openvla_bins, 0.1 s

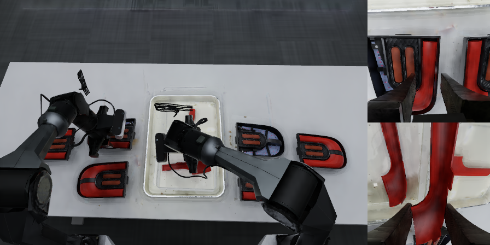R 34 71 800, 20 17 97, -8 -98 19, 44. L -232 54 827, 19 43 88, -7 90 -43, 33. Camera 856, -2 -43 -90

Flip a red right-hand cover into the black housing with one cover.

131 130 122 124 119 136 78 132 129 123 129 127 113 93
